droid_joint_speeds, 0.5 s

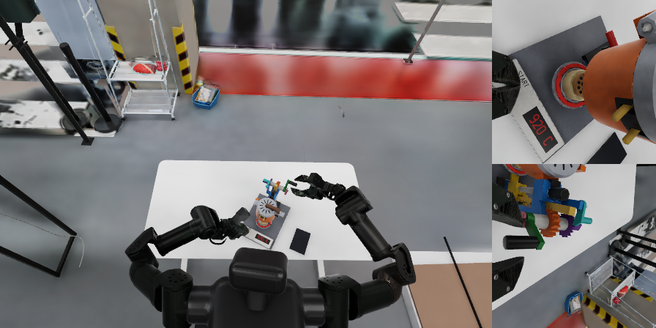R joints -38 -61 30 -112 -30 37 40, 554 -200 258, 51 60 -61, 85 -43 29, 40. L joints -44 44 -61 -119 68 62 16, 395 22 68, 32 -47 -82, -83 -56 0, 0. Camera -109 45 1399, 56 -1 -83, 2 -100 2

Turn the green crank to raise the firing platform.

[0.00, 0.00, 0.00, 0.00, 0.00, 0.01, 0.00, 1.00, 0.00, 0.00, 0.00, 0.00, 0.00, 0.00, 0.00, 1.00]
